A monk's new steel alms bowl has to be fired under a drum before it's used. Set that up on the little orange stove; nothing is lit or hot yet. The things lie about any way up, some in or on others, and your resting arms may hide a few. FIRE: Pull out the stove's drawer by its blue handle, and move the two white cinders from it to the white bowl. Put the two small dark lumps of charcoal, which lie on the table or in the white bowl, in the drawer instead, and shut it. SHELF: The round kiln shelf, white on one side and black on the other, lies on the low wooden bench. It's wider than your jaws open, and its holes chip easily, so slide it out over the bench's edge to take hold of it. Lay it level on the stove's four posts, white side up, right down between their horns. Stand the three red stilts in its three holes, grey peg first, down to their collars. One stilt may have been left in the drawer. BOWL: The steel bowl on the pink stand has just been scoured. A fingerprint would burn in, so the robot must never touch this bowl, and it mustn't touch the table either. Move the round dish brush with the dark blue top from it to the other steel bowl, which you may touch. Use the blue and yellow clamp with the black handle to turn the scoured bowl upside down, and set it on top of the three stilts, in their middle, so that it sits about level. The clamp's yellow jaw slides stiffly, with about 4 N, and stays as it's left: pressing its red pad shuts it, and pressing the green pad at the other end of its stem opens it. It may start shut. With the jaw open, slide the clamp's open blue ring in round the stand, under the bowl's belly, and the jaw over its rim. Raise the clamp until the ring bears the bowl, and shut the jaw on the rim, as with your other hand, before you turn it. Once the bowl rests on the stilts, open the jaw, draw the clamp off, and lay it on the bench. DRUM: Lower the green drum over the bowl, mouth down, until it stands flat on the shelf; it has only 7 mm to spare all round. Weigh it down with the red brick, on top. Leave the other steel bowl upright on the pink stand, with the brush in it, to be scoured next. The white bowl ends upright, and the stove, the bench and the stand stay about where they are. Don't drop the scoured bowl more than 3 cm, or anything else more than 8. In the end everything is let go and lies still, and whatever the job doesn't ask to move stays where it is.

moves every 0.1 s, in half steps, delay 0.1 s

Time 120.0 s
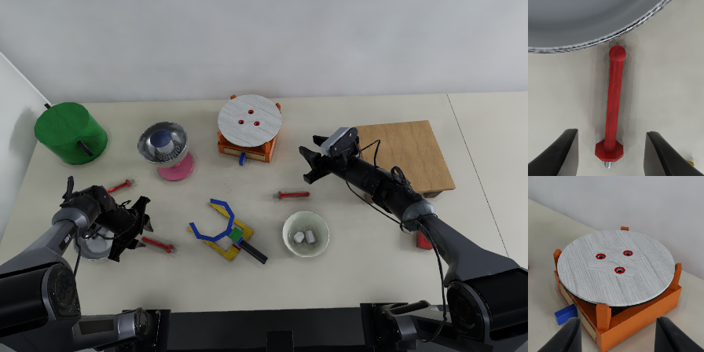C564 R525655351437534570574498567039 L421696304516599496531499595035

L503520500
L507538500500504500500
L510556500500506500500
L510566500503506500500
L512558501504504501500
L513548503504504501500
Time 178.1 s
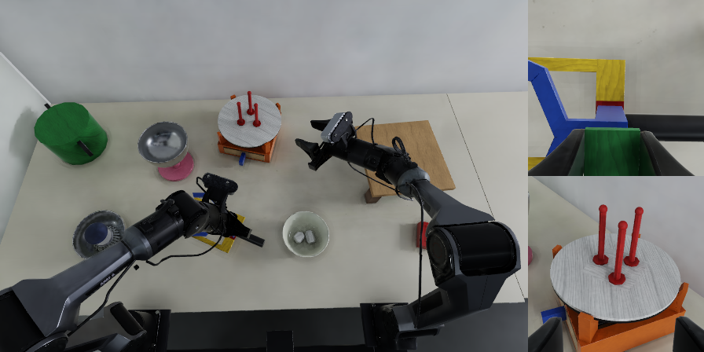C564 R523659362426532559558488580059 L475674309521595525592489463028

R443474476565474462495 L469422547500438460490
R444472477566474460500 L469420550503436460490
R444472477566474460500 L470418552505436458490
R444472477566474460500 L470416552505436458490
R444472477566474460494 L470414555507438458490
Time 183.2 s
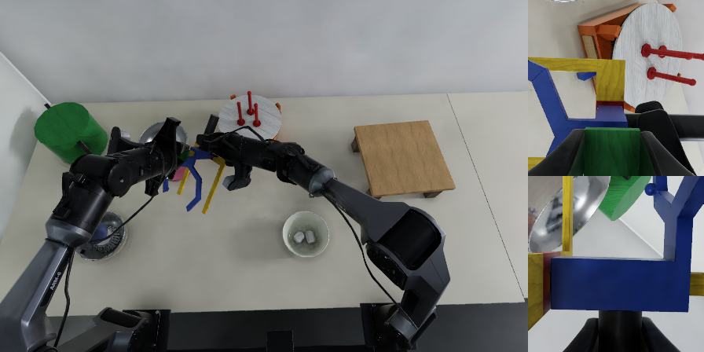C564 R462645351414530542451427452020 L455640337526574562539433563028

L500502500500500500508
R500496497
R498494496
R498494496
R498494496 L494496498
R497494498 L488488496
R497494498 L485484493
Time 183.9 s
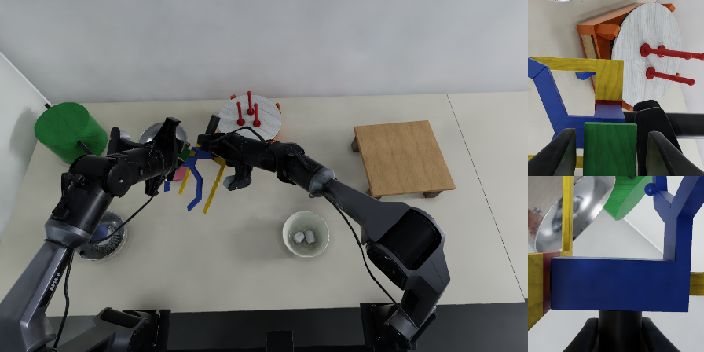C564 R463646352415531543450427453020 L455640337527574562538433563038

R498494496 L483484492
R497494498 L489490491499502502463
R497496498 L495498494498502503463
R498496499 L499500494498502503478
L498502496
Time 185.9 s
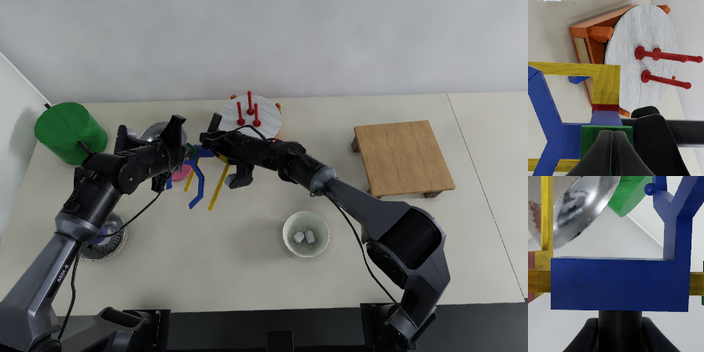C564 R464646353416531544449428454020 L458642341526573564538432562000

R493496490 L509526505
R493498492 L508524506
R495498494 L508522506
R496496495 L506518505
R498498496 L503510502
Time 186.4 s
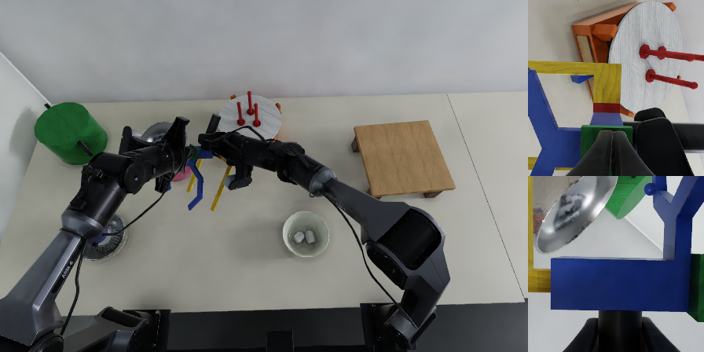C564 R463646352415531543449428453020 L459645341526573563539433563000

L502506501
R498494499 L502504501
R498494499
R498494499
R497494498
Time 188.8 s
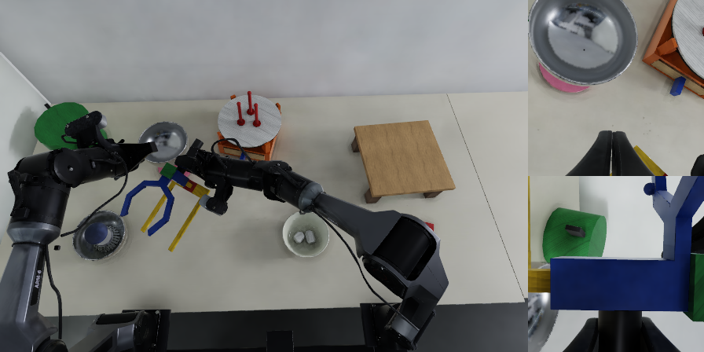C564 R449646332406522526477403502020 L429641334516580557597475508000

R448562430411502520490 L450466477516550548500
R448566433413502519490 L459466478515542539500
R447566434411502517490 L478466483512526524500
R449568435412502516490 L492468484509514512500
R449568438412502513490 L501470486508504503500
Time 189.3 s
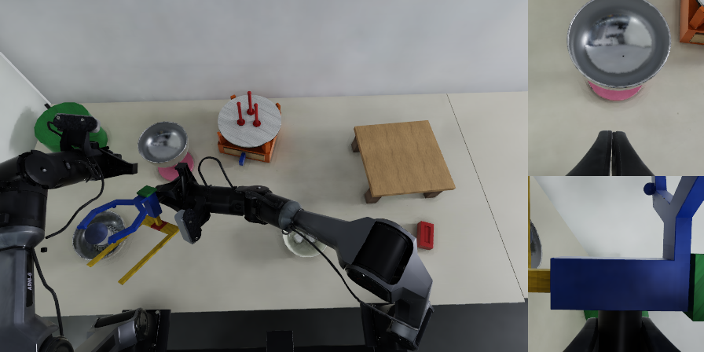C564 R438653317403518515492415552020 L420640333511581558598499482000

R448566440412502513490 L504470485507502500500
R449564445412504513490 L504470485506502499500
R449560448412506513490 L503472487506502499500
R451560455415506513490 L503476490
R453560459415506513490 L503484492
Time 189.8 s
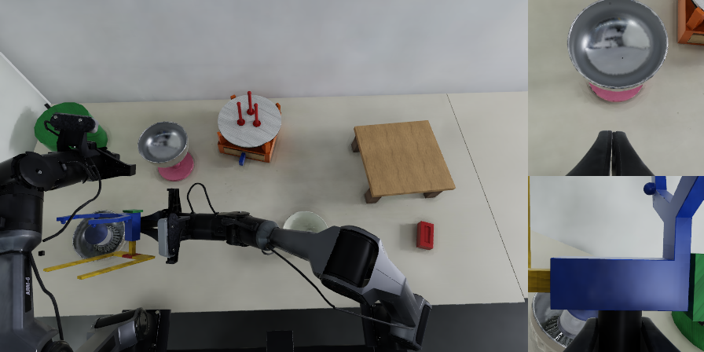C564 R426664301401514507502466594020 L420637331512579560598500481000

R457560464415508513490 L502492497
R460558470416508511490
R464558475417510512490
R466556482419510513490
R473556489419512513490
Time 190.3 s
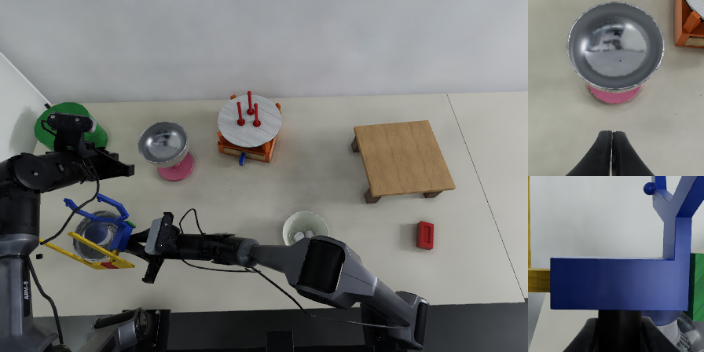C564 R418673294401508508509520598020 L420636331512579560598500480000

R476554495418512515490
R484552505419514516490
R487550510419516516490
R494548521421518517490
R499546527423518519490
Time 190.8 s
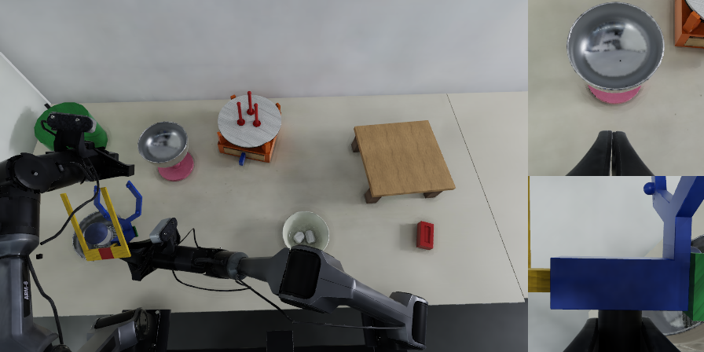C564 R413680292402502517512577563020 L420636331512579560598500480000

R508540536428518518490
R513536543433520519490
R517530546444520517490
R521528549452518516490
R520524546462516514490
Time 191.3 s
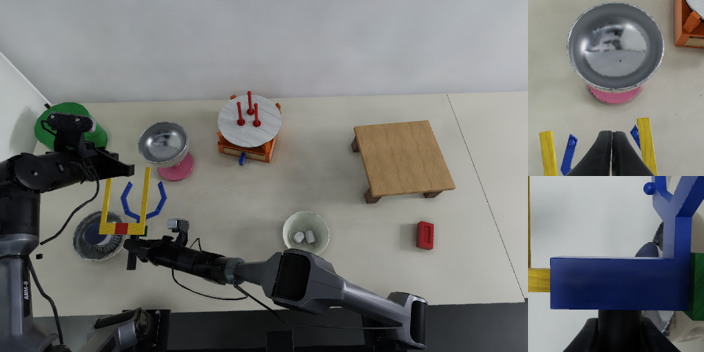C564 R414684298405499530506597522020 L420636331512579560598500480000

R520524543467514510490
R517524533481510505490
R515524524493506500490
R511524516
R509524512505502494490
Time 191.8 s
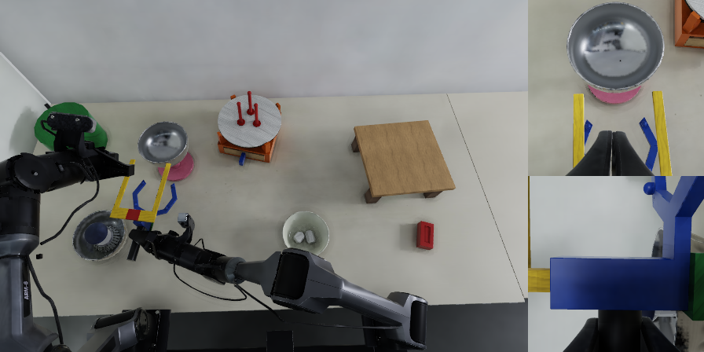C564 R415683303407497538498600502020 L420636331512579560598500480000

R508524509505500494490
R507524510505500494490
R508522509505500494490
R505516504505500494490
R501510498
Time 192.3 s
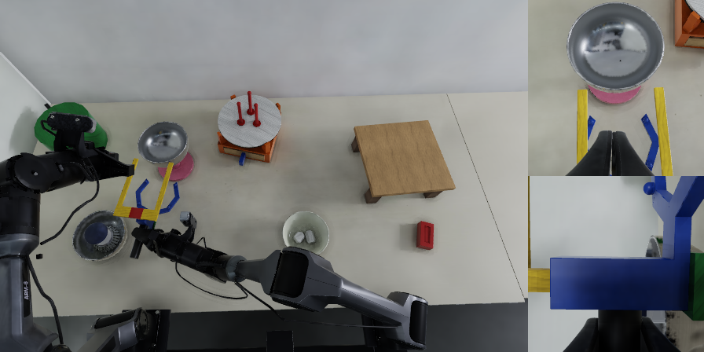C564 R417686305408499538500600503020 L420636331512579560598500480000

R501504496
R500500497
hold
hold
hold
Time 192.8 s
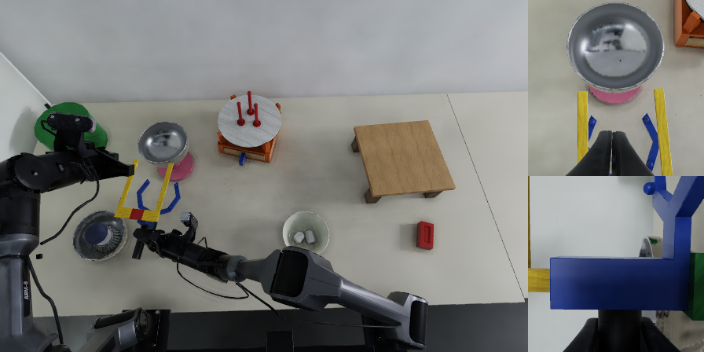C564 R417687304407499538501600504020 L420636331512579560598500480000

R500502503
R501504508
R501508511497498500490
R501510516494496501490
R501508521
R500506526
R500500530
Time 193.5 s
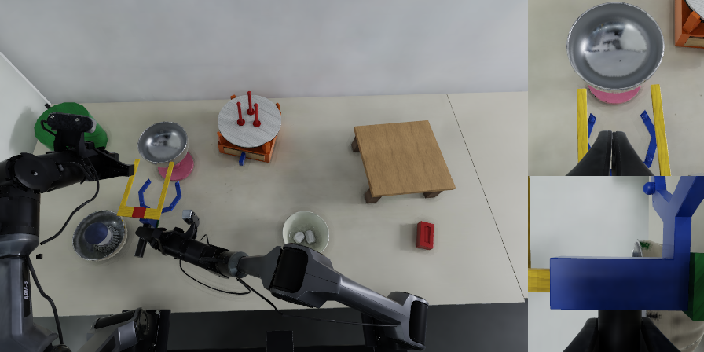C564 R417689306407500536501600503020 L420636331512579560598500480000

R500498533
R500498536
R501500538
R501500538
R501502538
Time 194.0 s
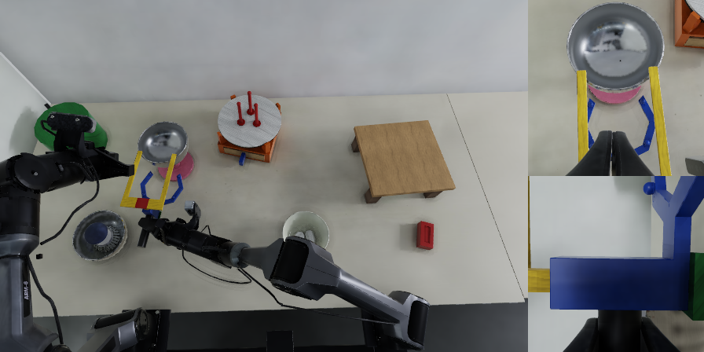C564 R418688314407499536500600503020 L420636331512579560598500480000

R502502537
R502502537
R502502537
R501500538
R501500538
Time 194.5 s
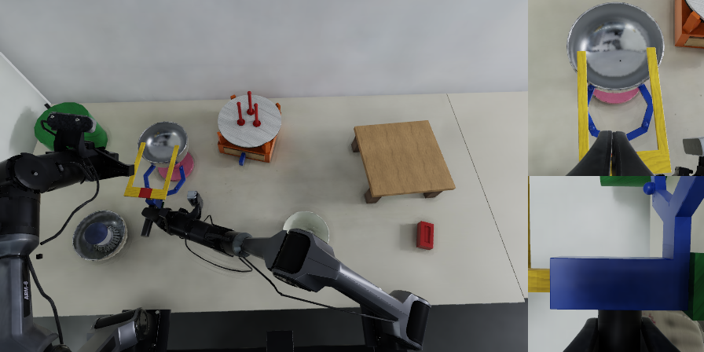C564 R419688320407499536500600503020 L420636331512579560598500480000

R501500538
R501502538
R501502538
R501502538
R502500537
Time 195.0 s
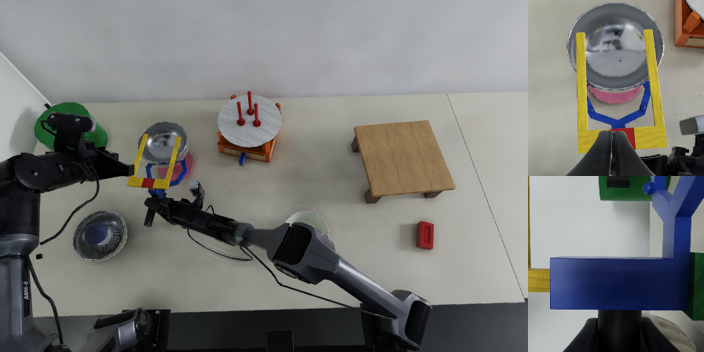C564 R419689327407499536500600503020 L420636331512579560598500480000

R504498538
R502498537
R503498535
R502498534
R501496531500502500490
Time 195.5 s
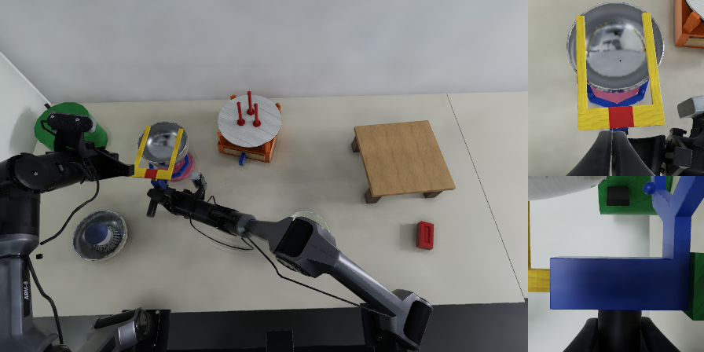C564 R420689334407499536500600503020 L420636331512579560598500480000

R502494530
R501494521
R499496514
R498498509
R498500506
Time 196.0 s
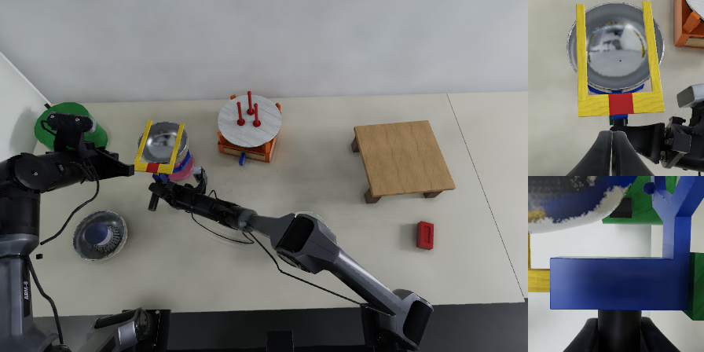C564 R420688337407498536500600504020 L420636331512579560598500480000

R498500506
R498500506
R499498504
hold
hold
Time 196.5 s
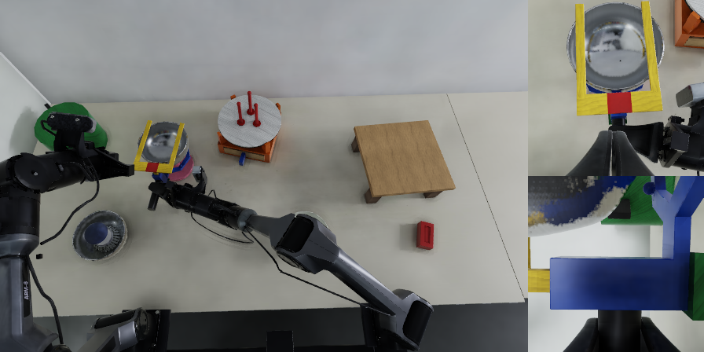C564 R420688337407499536500600503020 L420636331512579560598500480000

hold
hold
R498492499503500500490 L502510507495484486500
R498486493 L506518515491468473500
R498478493 L509528522488452460500
R498472493 L509532527485446453500
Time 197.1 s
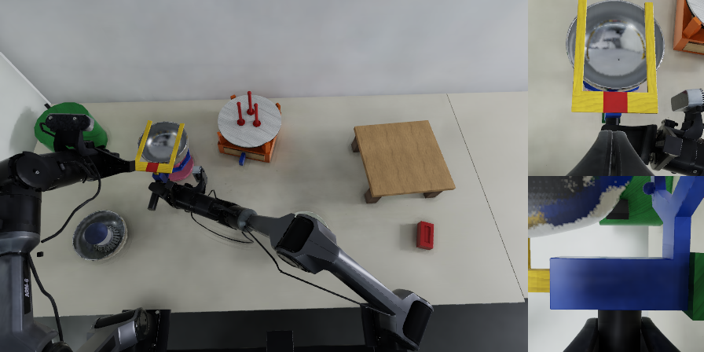C564 R420688337407500536501600503020 L421638332513580559599488494000

R498470493 L508534532485442453500
R499474492 L507536530484440452500
R500474493 L510536530485440451500
R500470490 L510536530485440451500
R500460490 L511536531485442451500
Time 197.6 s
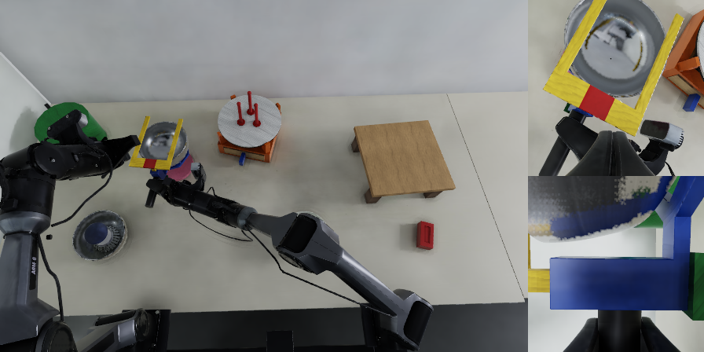C564 R420684338407500537501600503020 L423644337515582556587462532000

R499448492 L512538530485442451500
R497440490505498504490 L512538530483442449500
R496434489508498503490 L512538530483442449500
R497444488508496503490 L512534527487448455500
R497458488508496503490 L510528523489454461500
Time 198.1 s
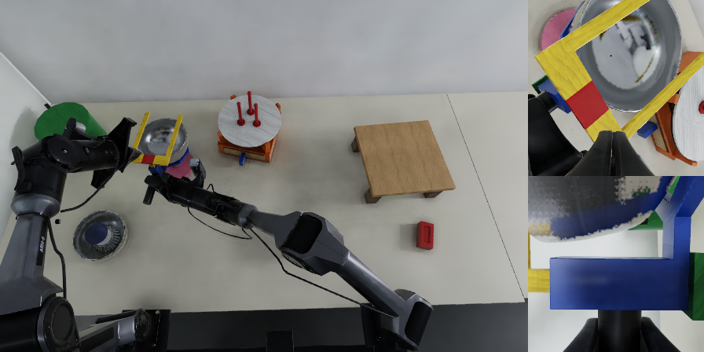C564 R421679338408502538502600500020 L426650343520582554549444567000

R497470488508496503490 L506520515493470477500
R497476490508498503490 L505512509497486488500
R497476490508498503490 L505508504498496496500
R497476490508498503490 L503506502
R497476490508498503490 L502506501
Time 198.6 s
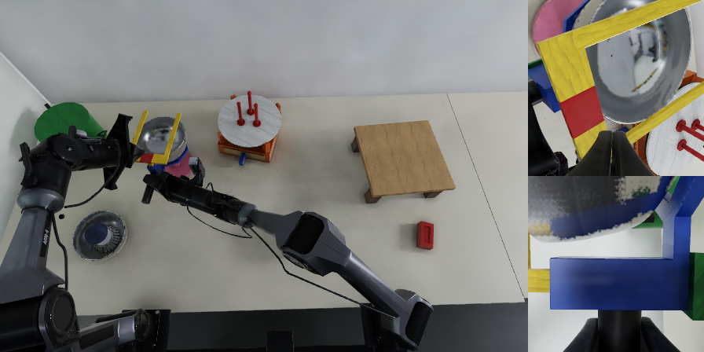C564 R421677338407502537502600501020 L427652345522581554530442576000

R496478492505498504490 L502506501
R498484493 L502506501
R498492496 L502504501
R500496497
hold
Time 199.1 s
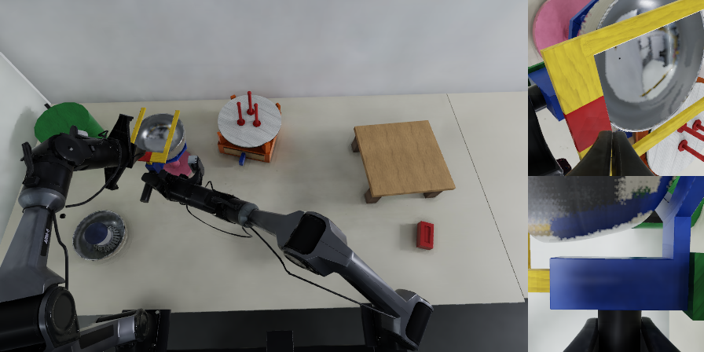C564 R421674338407500537501600503020 L427653345522581554530442576000

hold
hold
L500514500
L502528501502498501500
L502532501
L502528501
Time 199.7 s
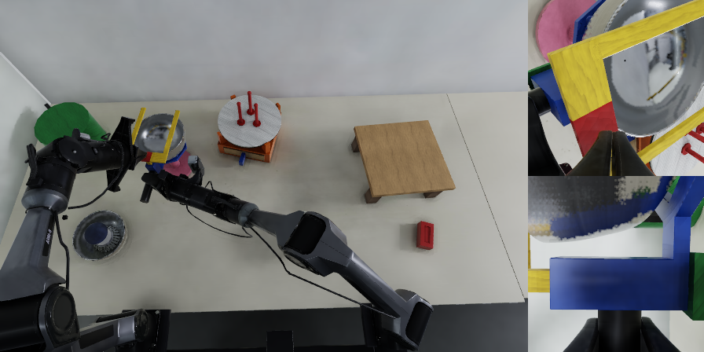C564 R421674338407500537501600503020 L427656345521582554529442576000

L500522503
L500522503
L502524501
R497496500 L502528501
R497492500 L500532500
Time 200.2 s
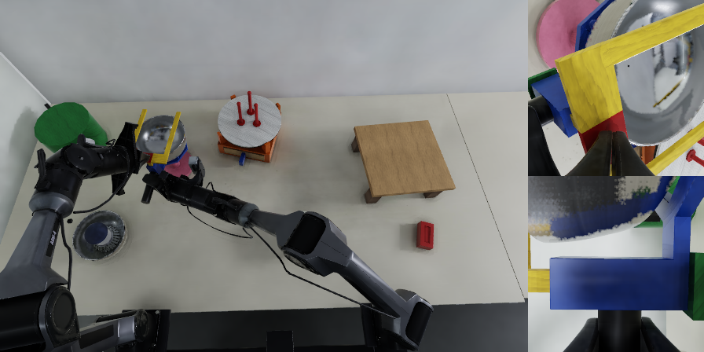C564 R421676337407501537502600502020 L427660346521581556529441575000

R497488500 L501534498
R497482500 L501536498
R497478500505500504490 L501538498
R497476498505498506490 L501540496494504501500
R497478498504498505490 L501538496494502501500
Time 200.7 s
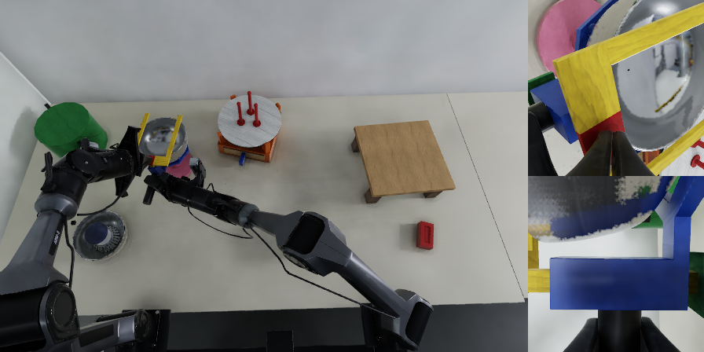C564 R421678338407503538504600501020 L427664346521580557529440575000

R498478499505500504490 L501530496
R498482499 L502524494
R498484499 L502518494
R498486499 L501516496
R498490499 L501516496
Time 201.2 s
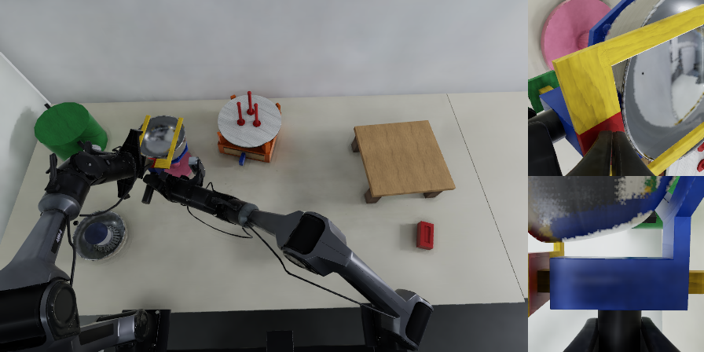C564 R421676338407502537503600503020 L427666346520580556529440575000

R498496499 L501514496
L501514496
L501514496
L501512496
R500496497 L501510496
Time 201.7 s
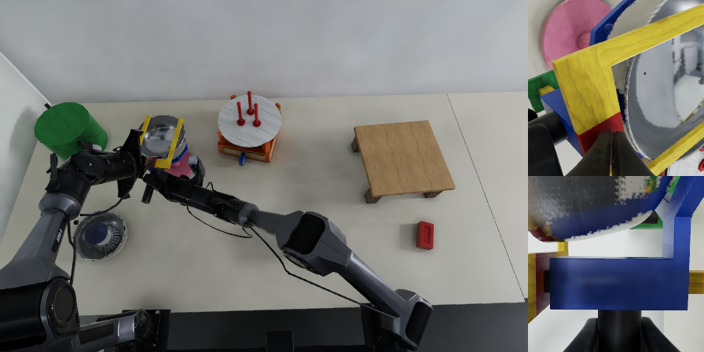C564 R421676338407502538503600503020 L427666346521580556529440575000

R500494497 L501508496
R500494497 L501506496
R500492497 L501506496
R498492499 L501504496
R498492499 L501504496
R498492499 L501504498
R498492499 L501502498
R498492499 L502502497
R498492499
R498492499
R498494499
R498494499
R498494499
R498494499
R500494500
R500494500
R500494500
R498496499
R500496500
R500496500
R500496500
R500496500
R500496500
R500496500 L502482497
L502460497
L496434492
L494414485
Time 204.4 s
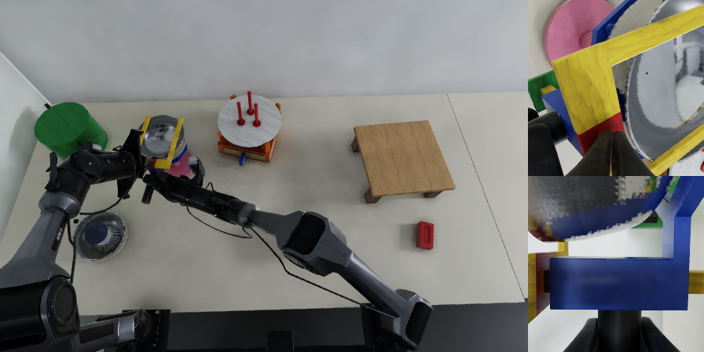C564 R421675338407501537502600503020 L427666346521581555529442576000

R500512500 L497400478510504510500
R502530504494500495490 L502392474515508519500
R526544522505508484490 L515406484530516536500
R547554541516516472490 L525418497543524549500
R567556554530524460490 L529424512557528557500
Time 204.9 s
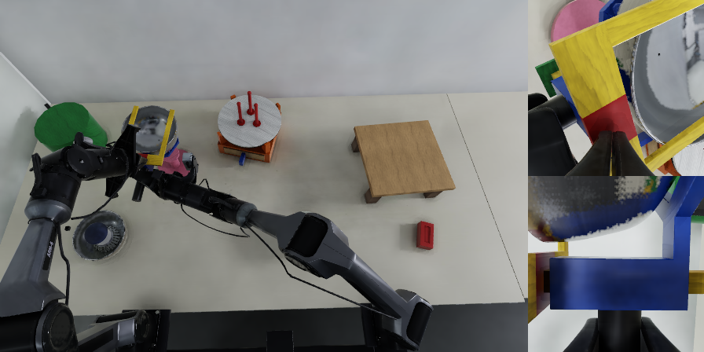C564 R419665335407492535496599513020 L428655341515583554542445572000

R580556567538528454490 L528422519566530556500
R588550573542530452490 L531420522568534552500
R589548571543530450490 L534416521569536548500
R588552565543530447490 L540412520571540545500
R586560561540530445490 L544406519572544540500
